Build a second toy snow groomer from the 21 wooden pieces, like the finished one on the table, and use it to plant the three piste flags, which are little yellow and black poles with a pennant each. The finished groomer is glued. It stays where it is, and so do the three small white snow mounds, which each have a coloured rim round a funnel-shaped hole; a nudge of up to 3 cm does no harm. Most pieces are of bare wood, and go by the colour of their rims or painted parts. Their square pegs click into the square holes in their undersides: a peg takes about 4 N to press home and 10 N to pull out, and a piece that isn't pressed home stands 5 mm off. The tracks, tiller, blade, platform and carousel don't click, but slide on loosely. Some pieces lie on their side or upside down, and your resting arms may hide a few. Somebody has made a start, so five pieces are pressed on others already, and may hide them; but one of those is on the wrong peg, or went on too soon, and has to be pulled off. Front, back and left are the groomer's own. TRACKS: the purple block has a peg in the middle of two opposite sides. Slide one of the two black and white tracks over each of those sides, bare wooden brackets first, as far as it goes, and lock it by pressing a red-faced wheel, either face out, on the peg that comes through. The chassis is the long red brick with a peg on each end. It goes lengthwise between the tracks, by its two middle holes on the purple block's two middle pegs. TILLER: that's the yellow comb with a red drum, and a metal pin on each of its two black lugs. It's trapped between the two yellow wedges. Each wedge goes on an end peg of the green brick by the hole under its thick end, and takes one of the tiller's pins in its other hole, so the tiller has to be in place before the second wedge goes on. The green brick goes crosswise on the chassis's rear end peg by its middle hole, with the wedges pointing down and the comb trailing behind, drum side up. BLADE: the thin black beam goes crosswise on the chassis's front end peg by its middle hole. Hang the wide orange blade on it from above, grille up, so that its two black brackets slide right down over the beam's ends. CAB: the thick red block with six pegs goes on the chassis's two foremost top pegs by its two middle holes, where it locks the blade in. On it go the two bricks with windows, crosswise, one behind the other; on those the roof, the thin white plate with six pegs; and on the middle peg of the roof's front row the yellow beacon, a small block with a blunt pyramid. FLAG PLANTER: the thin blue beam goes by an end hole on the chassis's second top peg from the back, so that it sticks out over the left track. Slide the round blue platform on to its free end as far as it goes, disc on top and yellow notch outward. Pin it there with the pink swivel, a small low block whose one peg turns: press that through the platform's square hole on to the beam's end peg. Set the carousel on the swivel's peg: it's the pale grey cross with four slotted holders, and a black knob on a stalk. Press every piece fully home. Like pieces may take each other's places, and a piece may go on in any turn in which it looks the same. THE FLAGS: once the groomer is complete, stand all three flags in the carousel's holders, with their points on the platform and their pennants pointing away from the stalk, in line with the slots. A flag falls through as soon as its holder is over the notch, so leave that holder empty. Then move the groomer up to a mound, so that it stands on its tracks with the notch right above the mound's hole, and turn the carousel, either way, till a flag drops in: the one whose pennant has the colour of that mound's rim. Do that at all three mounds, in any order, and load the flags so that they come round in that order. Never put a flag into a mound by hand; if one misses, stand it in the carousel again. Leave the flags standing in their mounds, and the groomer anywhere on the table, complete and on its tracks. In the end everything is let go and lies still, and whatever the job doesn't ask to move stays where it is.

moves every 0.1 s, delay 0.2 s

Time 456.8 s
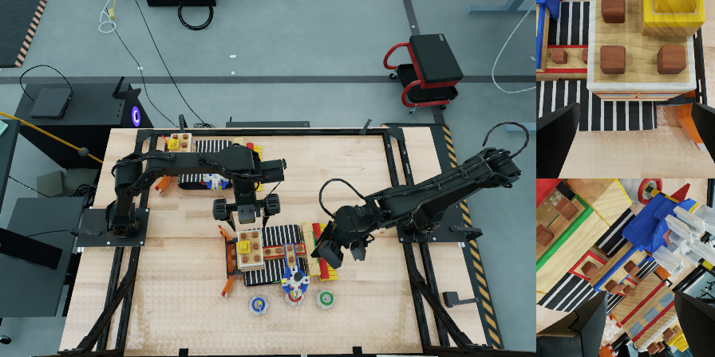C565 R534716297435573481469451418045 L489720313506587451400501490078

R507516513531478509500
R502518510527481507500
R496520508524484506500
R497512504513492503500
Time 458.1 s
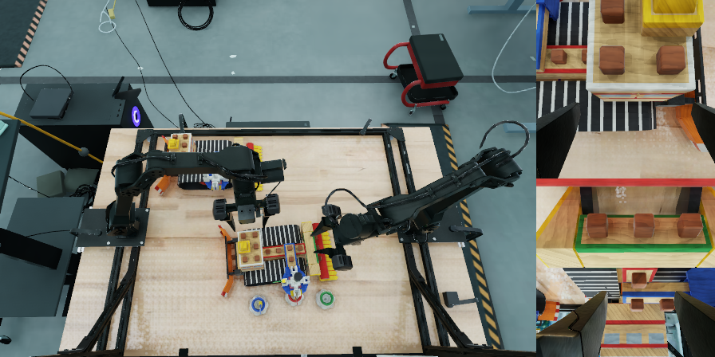C565 R533728303429570494508499400045 L489720312506587450400501490078

R483515498
R486513498
R490510498
R492507498
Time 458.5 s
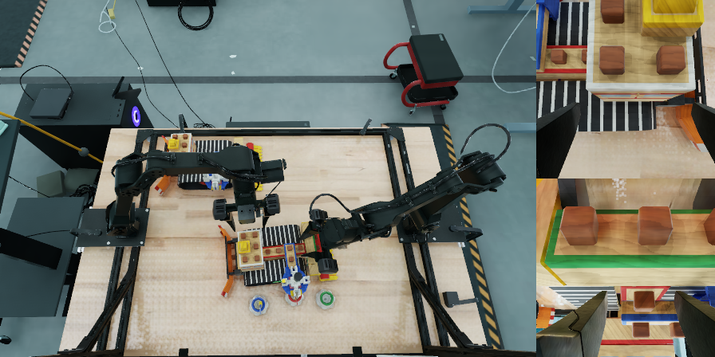C565 R525735302429570494508499400045 L489720312506587450400501490078

R496504499
R499501499
R499499500500500501460
R500500500500500500460
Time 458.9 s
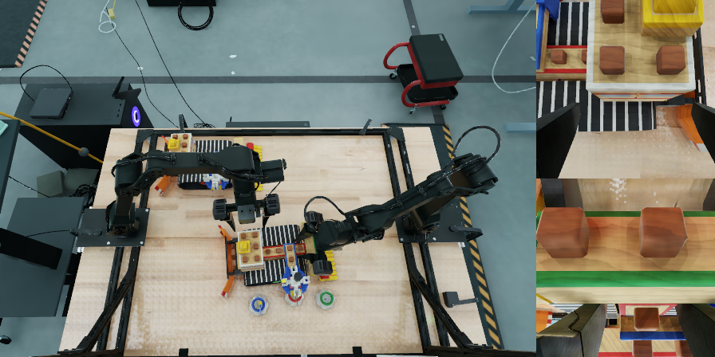C565 R523737302429570494508499400045 L489720312506587450400501490078

R500501500500500500466
R500500499500500500470
R500500500501500500470
R500500500500500500470
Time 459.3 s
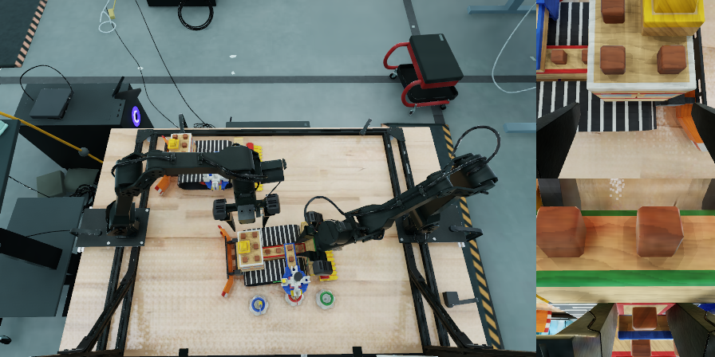C565 R523737302429570493509499400031 L489720312506587450400501490078

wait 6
L494488508503498498500
L489475515505497495500
L476473528512492489500
L466478537518488485500
R503500502 L465486537517487485500
R507500503 L468488531514488488500
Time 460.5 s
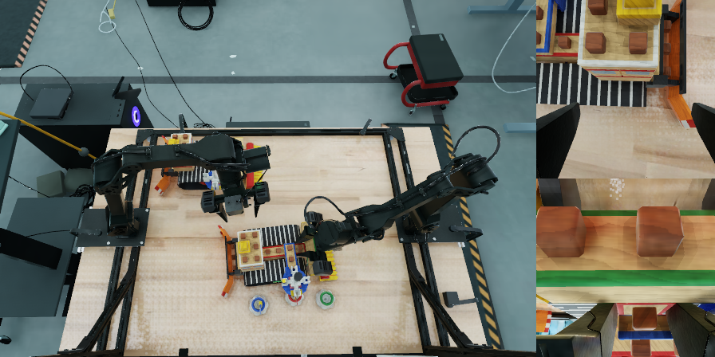C565 R523737302429570493509499400031 L482711320518590461402513484078

R510501504500502500490 L475491523508493493500
R512501505 L480491519505496496500
R512501505500503500490 L502486507499497496460
R512500505 L522481498494497494460
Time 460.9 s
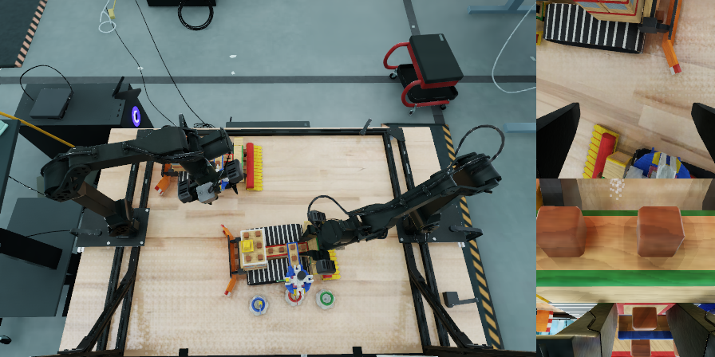C565 R526737302429570494508499400031 L471706332536591480408530474078

R512500504500503499490 L543480490489495492469
R512500504 L553484487486494491489
R513501503500503500490 L559487482484495491500
R514501503500504500490 L559489479483496491500
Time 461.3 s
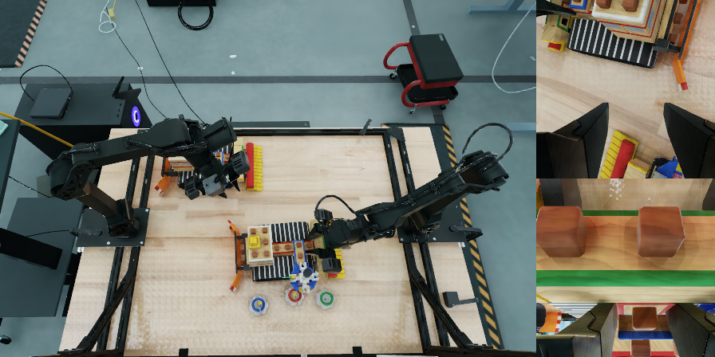C565 R530737304429570496505499400031 L481700331545586474413535466038

R517501501500506500490 L559490476481497492500
R520501500500506500490 L557493473480498493500
R525501497500508500490 L555494469479500494500
R528501495500510499490 L554495466479502495500
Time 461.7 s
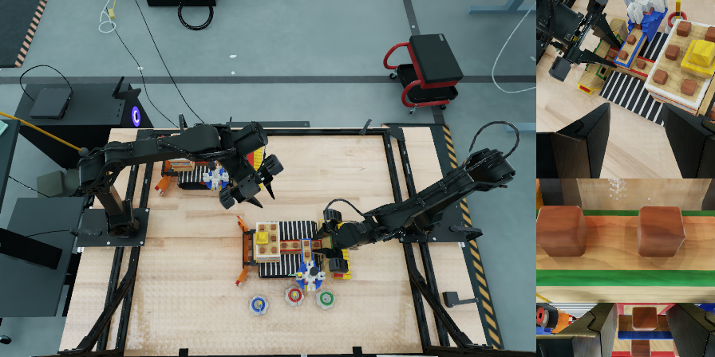C565 R536737304429570500499500400031 L505696322555571457419534452037

R530501493499512500490 L550497461477504497500
R530501492499512500490 L547499458477505497500
R528501491500511500490 L542502454477507499500
R525500490500510500490 L538504452477509501500
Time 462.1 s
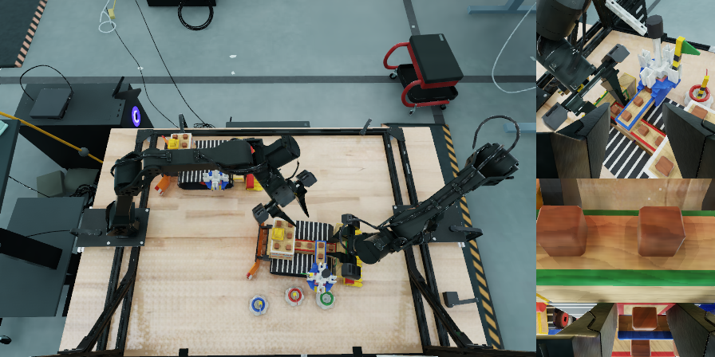C565 R547737302429570510485500401031 L526696308558552437419523445037

R520500491500508500490 L529506456481510502500
R516500491500506500490 L522508461485509503500
R512500493500505500490 L515506469490506502500
R509500494499503500490 L511506474494504501500
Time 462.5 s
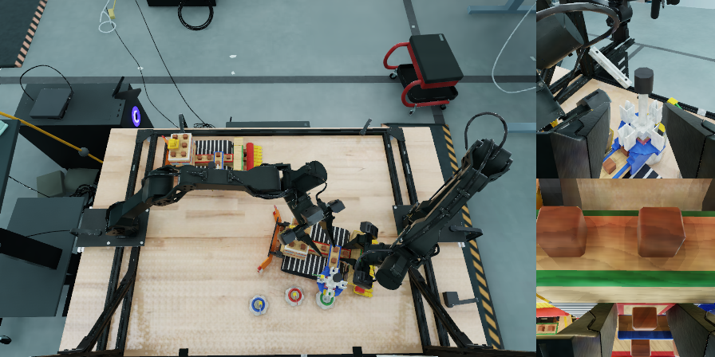C565 R557737298431570520473500404031 L540698289549532419413505450037

R505500497 L506504487498502500500
L502500496
hold
hold
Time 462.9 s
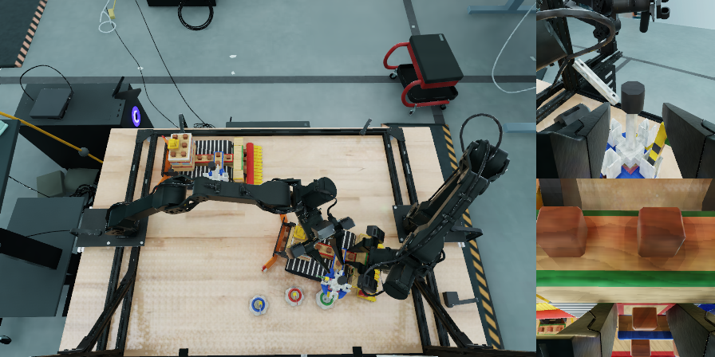C565 R560737296432570522469500405031 L543701281544527414411500454037

hold
R498500501
R495500502
R496500502
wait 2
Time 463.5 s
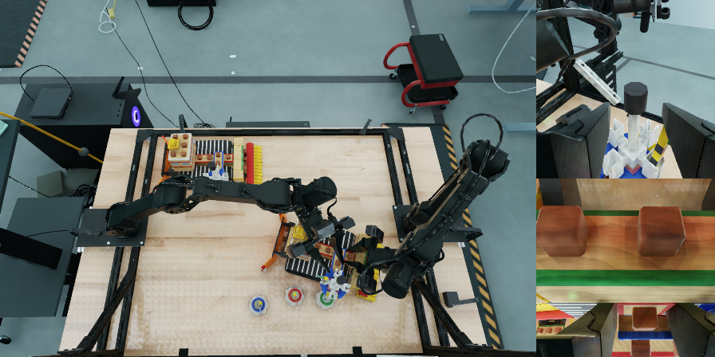C565 R559737296432570521469499405031 L543701281544527414411500454037

hold
R500501501 L503502492499501501500
R500502501 L506504484
R500502501 L507505483499501501500
R501503501 L507505485
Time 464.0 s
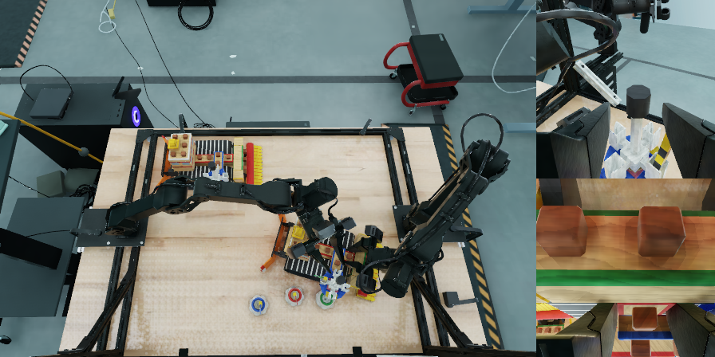C565 R558737296432570521470499405031 L544701278543526414411500455037

R501502500 L506503491
R501502501 L504502493
R501502501 L503501497
hold
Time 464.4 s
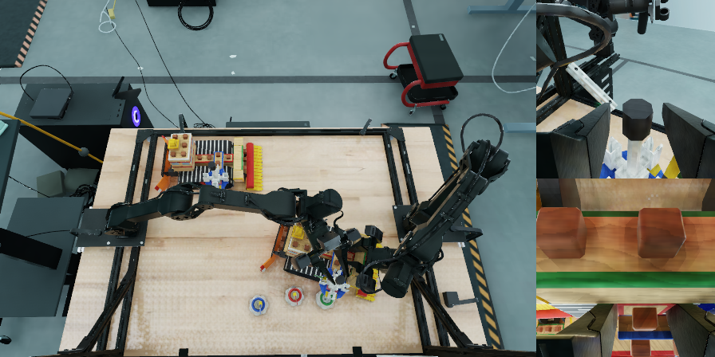C565 R558737296431570521469499405031 L546702274543526413410499456037

L500501500500500500463
L500501500499500500463
L500501500500500500476
L500500501500499500481
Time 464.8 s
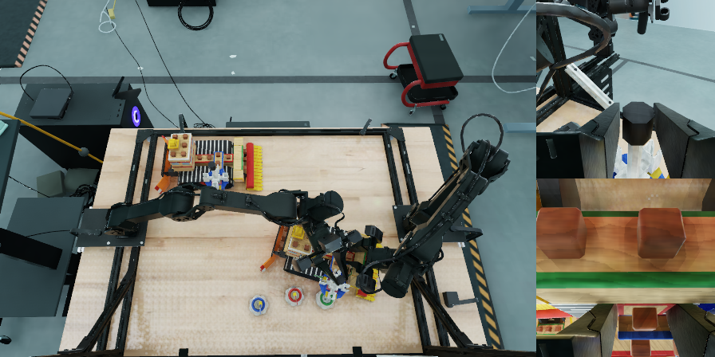C565 R558737296431570521469499405031 L547703273543526413410499456019

R501502501 L500501501500500500481
R501502501 L500501500500500500481
hold
hold
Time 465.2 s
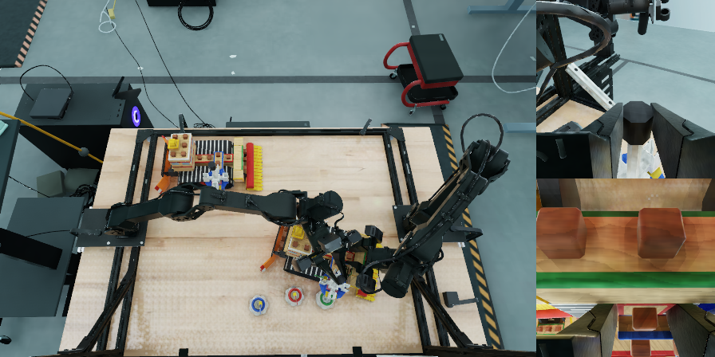C565 R558737296431570521469499405031 L547703273543526413410499456019

hold
R501502501
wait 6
R501502501
hold
R501502501
R501502501 L501499501499489500490
L502500501499478500490
L502501501499473500490
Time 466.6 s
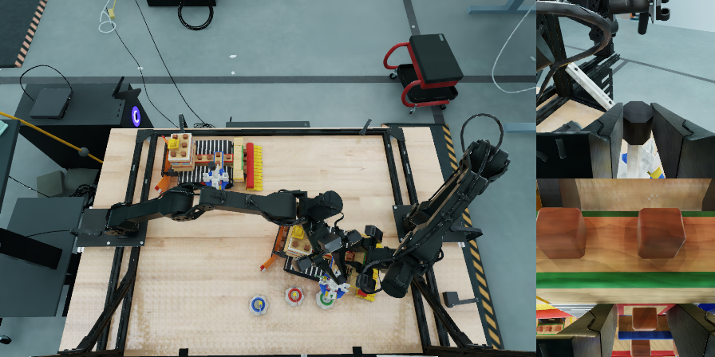C565 R558737296431570521469499405031 L547703273544526414411499454019

R501502501 L501500501499473501490
R501502501 L501500501499473501490
R501502501 L502501502499472501490
L501501501499473500490
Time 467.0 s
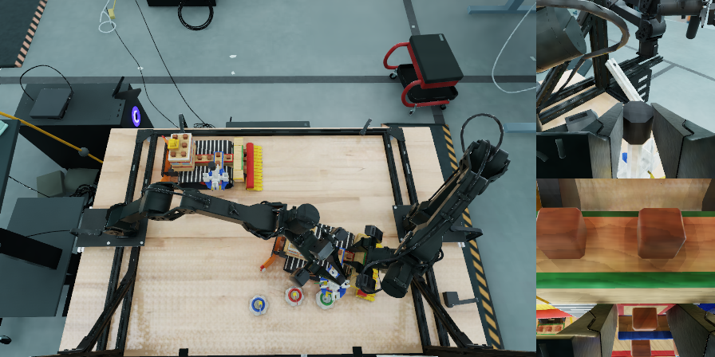C565 R558737296431570521469499405031 L547703274574526439437499423020

R501502501 L500500501499473500490
R501502501 L500500502499473500490
R501502501 L500500502499473500490
R501502501 L500500502499474501490
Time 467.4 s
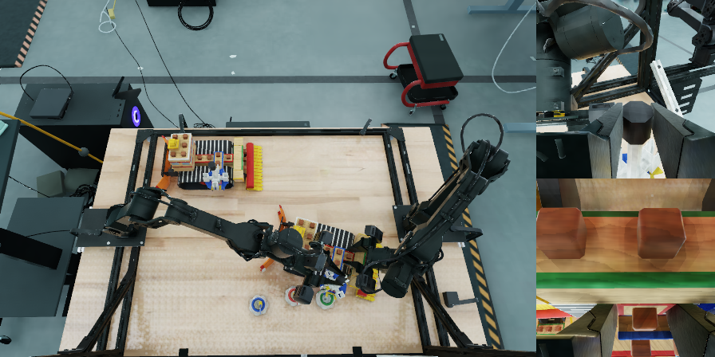C565 R558737296431570521469499405031 L548703274590526466465499406020

R501502501 L500500502499475501490
R501502501 L501499503499476500490
R501502501 L500500502500479500490
R501502501 L500500501500482500490
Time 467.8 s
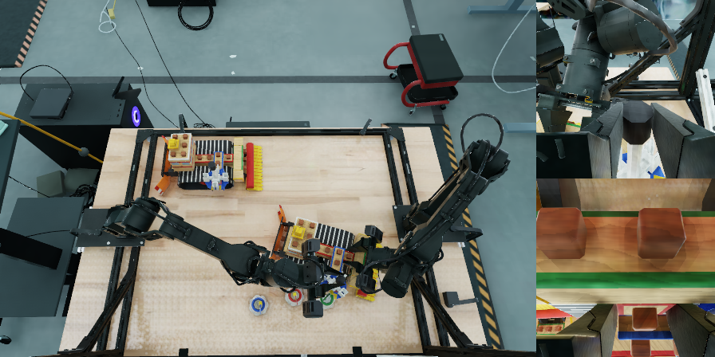C565 R558737296431570521469499405031 L548703274596527504504500400020

R501502501 L500500501499483500490
R501502501 L500500502499485500490
L500499501499486500490
R501502501 L500500501500488500490
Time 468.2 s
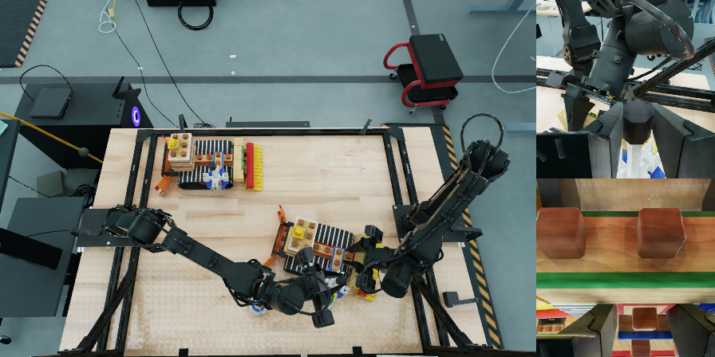C565 R558737296431570521469499405031 L548703275593527524525500403020

R501502501 L500500501500489500490
R501502501 L500500501500491500490
R501502501 L500499501500492500490
R501502501 L500500500499495500490
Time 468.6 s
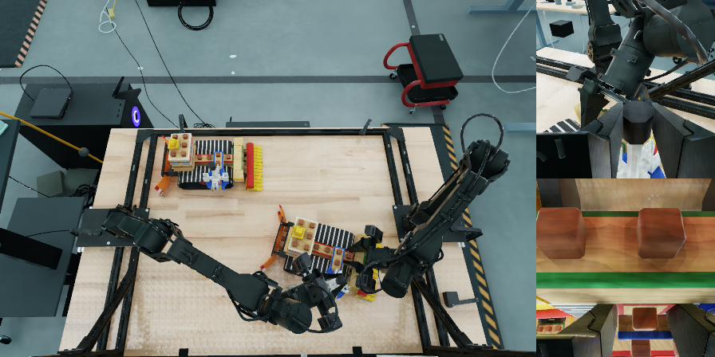C565 R558737296431570521469499405031 L548703275588526539541500409020

R501502501
R501502501
R501502501
R501502501
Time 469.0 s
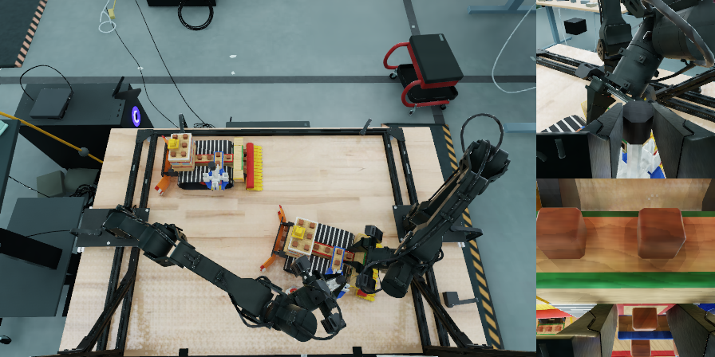C565 R558737296431570521469499405031 L547703275586527544546500411020

R501502501
R501502501
R501502501
R501502501
R501502501
R501502501
R501502501
R501502501
R501502501
R501502501
R501502501 L500500500500500500517
R501502501 L500500500500500500517
R501502501 L500500500500500500515
R501502501
R501502501
